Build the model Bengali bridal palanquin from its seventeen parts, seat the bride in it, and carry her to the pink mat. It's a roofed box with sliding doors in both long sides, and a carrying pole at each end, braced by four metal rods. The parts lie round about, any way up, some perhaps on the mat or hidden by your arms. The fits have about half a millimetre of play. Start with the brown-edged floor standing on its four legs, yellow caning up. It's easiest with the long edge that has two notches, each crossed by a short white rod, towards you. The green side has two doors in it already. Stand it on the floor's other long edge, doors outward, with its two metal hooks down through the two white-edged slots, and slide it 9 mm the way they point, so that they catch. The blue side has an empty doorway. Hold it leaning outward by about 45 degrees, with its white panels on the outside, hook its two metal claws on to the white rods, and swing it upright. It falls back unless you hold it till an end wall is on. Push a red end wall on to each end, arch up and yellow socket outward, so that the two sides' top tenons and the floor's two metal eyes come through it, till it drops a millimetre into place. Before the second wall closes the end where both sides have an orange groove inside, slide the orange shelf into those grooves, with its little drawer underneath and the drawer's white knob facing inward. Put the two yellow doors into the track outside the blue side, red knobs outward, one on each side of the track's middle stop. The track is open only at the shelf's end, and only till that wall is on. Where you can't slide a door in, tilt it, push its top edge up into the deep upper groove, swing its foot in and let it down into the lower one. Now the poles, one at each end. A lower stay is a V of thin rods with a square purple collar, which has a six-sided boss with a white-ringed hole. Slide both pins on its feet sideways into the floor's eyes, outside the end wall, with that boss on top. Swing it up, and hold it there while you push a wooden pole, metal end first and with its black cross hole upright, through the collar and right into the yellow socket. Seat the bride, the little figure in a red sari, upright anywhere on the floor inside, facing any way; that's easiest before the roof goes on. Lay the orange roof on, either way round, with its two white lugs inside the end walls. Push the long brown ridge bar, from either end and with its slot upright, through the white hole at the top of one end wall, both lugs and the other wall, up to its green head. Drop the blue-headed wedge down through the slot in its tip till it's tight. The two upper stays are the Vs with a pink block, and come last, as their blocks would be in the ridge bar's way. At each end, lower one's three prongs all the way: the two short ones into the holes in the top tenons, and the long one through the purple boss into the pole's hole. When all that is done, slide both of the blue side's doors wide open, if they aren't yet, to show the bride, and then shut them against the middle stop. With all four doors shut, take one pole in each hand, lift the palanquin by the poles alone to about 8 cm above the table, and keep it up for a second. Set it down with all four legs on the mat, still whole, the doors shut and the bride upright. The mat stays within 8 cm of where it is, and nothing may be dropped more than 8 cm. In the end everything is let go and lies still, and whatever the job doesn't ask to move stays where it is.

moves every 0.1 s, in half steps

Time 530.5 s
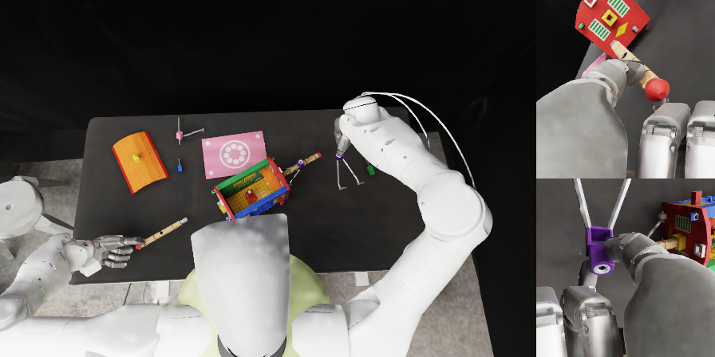C571 R558751360503591459478461411017e592666291 L411786297600502501498600500013e373699237

R475494490503490505490e492480497
R476494488503488505490
R478494488502490502490
R476492488502490502490
R473492489502488502490
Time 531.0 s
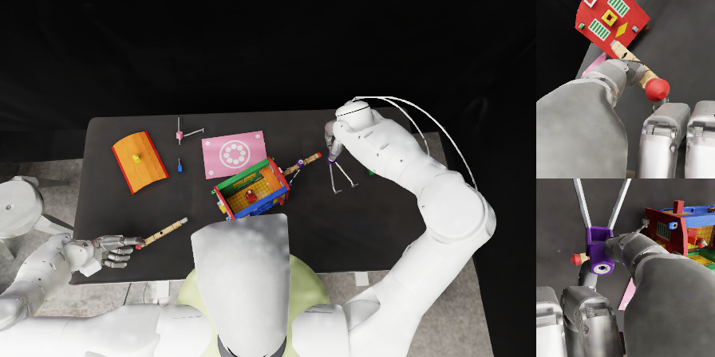C571 R552749357504592461487462409017e591663290 L411786297600502501498600500013e373699237

R479494492502492502490
R479496490502492502490
R478496488501490504490
R476496488501488504490
R475494490504488503490
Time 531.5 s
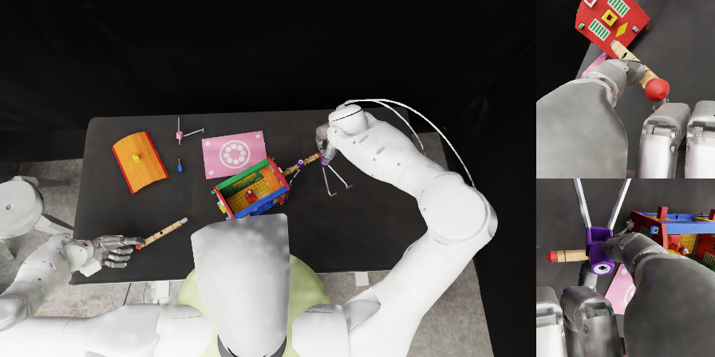C571 R546748353505593463498463407017e591662289 L411786297600502501498600500013e373699237

R475494490504490503490
R476496488501490504490
R479496490502492502490
R479496490502492502490
R477496490502490502490
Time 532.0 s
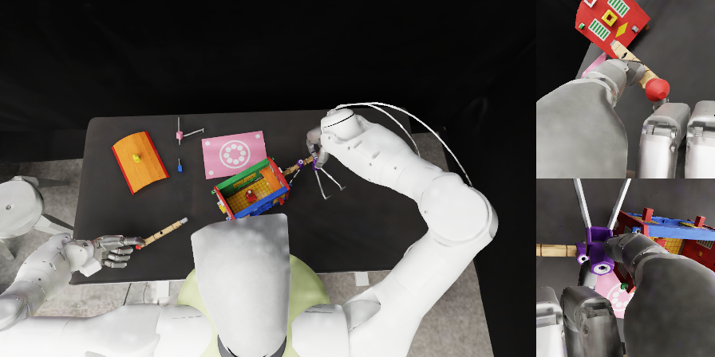C571 R540747350506593464507464407017e591661289 L411786297600502501498600500013e373699237

R475496490502488502490
R474494487501488504490
R474494487501488504490
R476496488504490503490
R481496491504492503490
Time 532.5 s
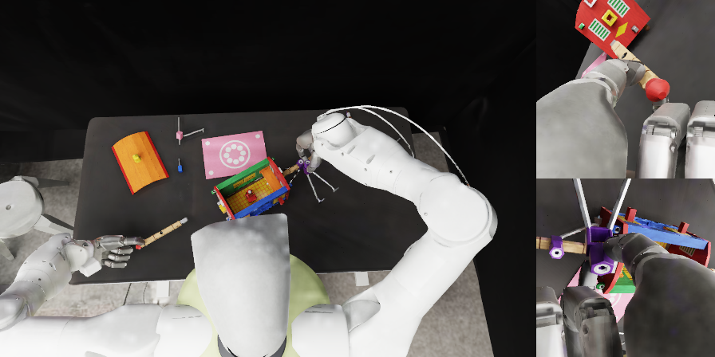C571 R533746347507594466518466408017e590661289 L411786297600502501498600500013e373699237

R481496493502492502490
R477496490502490502490
R476496488502488502490
R476496488501488504490
R474496487501488504490
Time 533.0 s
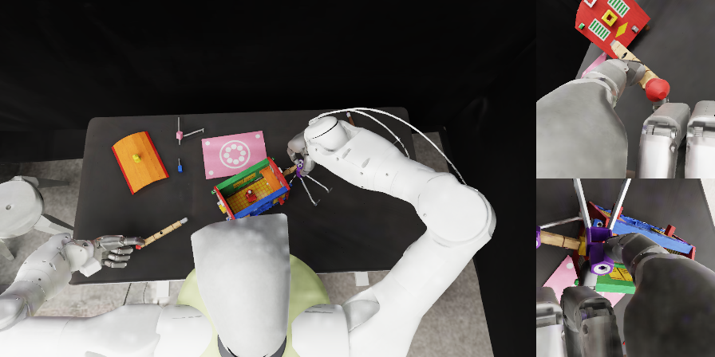C571 R528745344507594468528467410017e590660289 L411786297600502501498600500013e373699237

R474496487502490502490
R481496493502492502490
R481496493504492503490
R477496490503490505490
R476496488501488504490
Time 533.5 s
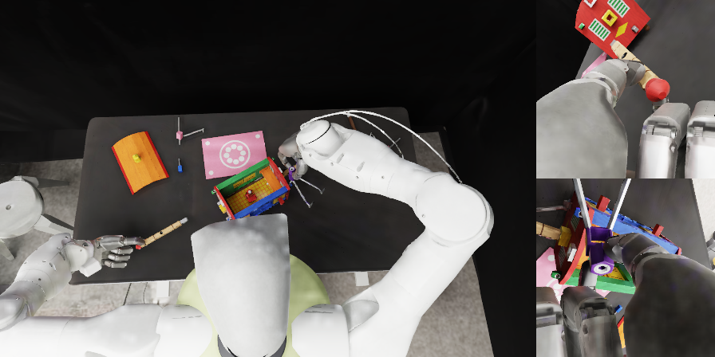C571 R522744341507595470536470412017e589660290 L411786297600502501498600500013e373699237

R476496488502488502490
R474496487502488502490
R474496487501490504490
R483496491502492502490
R483496491502492502490
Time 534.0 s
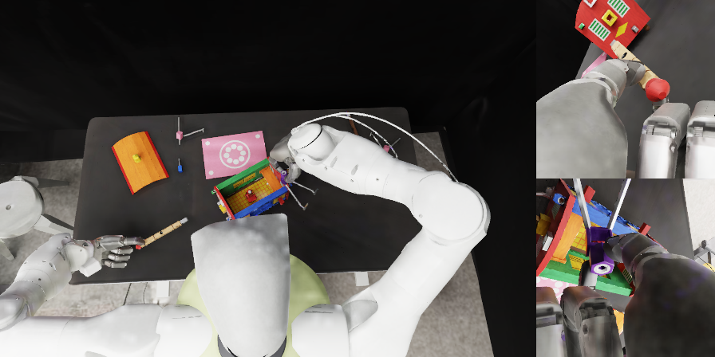C571 R516744338508596472545472415017e587659290 L411786297600502501498600500013e373699237

R475496490502490502490
R473496489502488502490
R476496488503488505490
R476496488503488505490
R474496487502488502490
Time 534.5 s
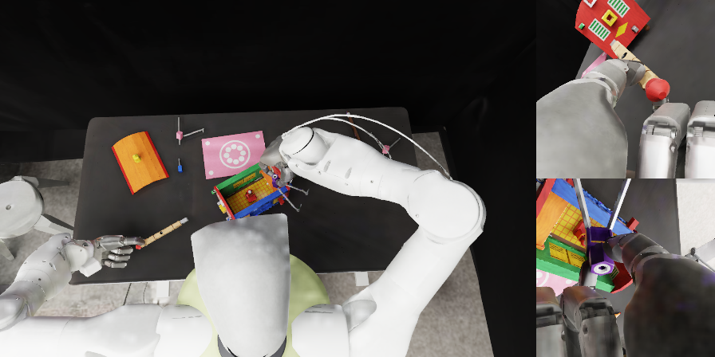C571 R510743335508596475555475420017e585659291 L411786297600502501498600500013e373699237

R481498491502492502490
R483498491502492502490
R480496488502490502490
R474496487501490504490
R474496487501488504490
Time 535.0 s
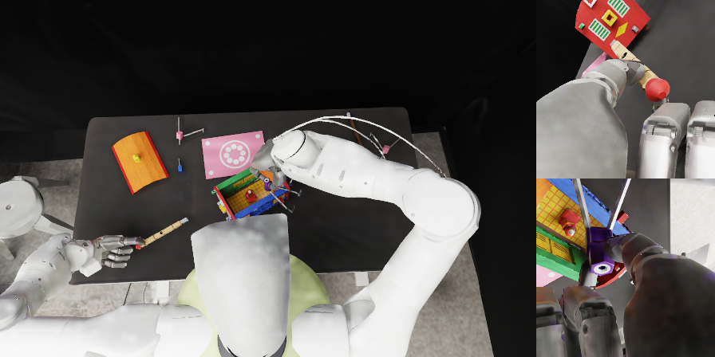C571 R504742332507597476562477425017e583659292 L411786297600502501498600500013e373699237

R476496488502488502490
R476496488502488502490
R483496493502492502490
R483496493502492502490
R478496488501490504490
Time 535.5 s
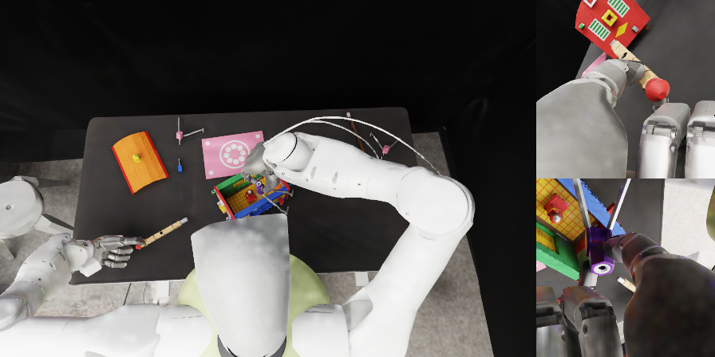C571 R500741329508597478569479430017e581658293 L411786297600502501498600500013e373699237

R474496485501488504490
R474496487503488505490
R474496487503488505490
R476496488502488502490
R485498493502494502490
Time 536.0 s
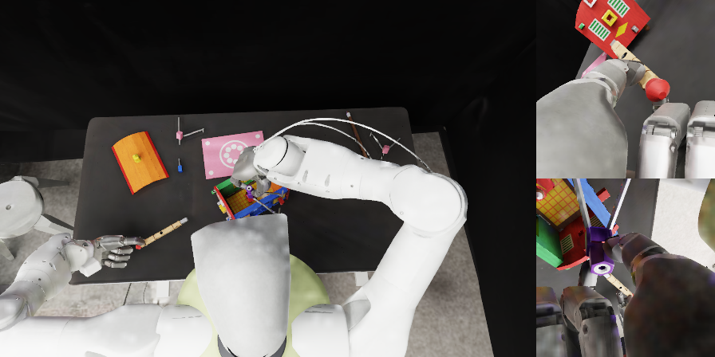C571 R493740326506598481577483438017e578658295 L411786297600502501498600500013e373699237

R485498493502494502490
R478496488502490502490
R474496487501488504490
R474496487501488504490
R474496487502488502490
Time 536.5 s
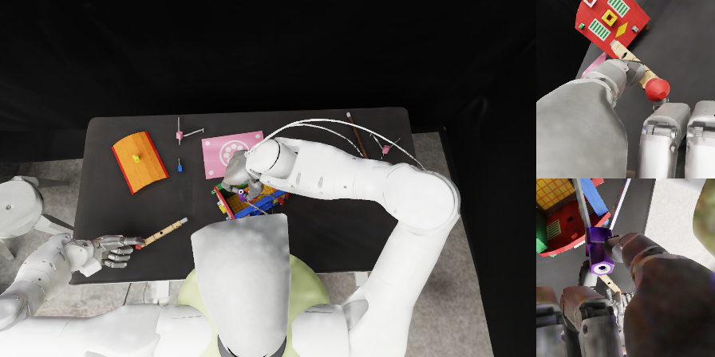C571 R487739323505598482582486445017e575658296 L411786297600502501498600500013e373699237

R476496488504488503490
R485498493502492502490
R485498491502492502490
R478496488501490504490
R474496487501488504490
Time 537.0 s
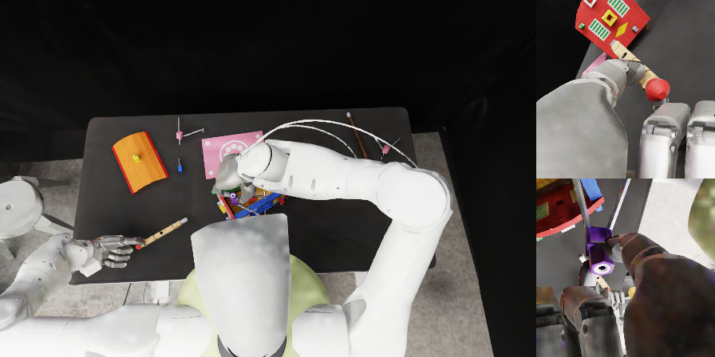C571 R482739320504599484587489453017e572658297 L411786297600502501498600500013e373699237

R476498488501488504490
R476498488501488504490
R476496488504488503490
R474496487504488503490
R474498487501488504490
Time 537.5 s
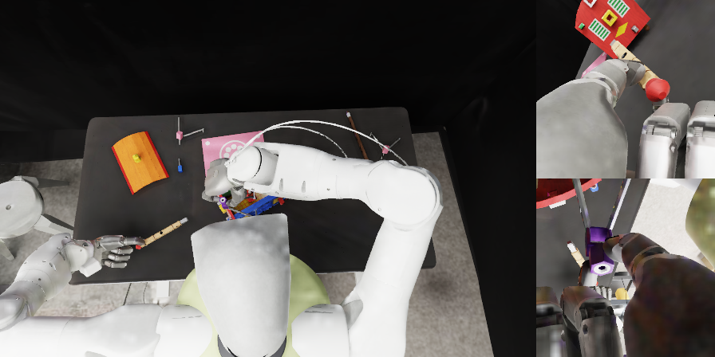C571 R475738317503599486592492463017e567659299 L411786297600502501498600500013e373699237

R474500487501488504490
R474500487502488502490
R474500485502488502490
R476500486503488505490
R476500488503488505490
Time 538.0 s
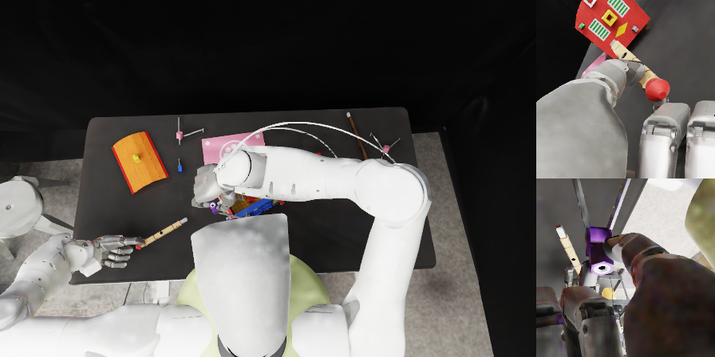C571 R469738313501599489596496473017e562660300 L411786297600502501498600500013e373699237

R476502488501488504490
R474504487501488504490
R474504487502488502490
R476504486502488502490
R476504486501488504490
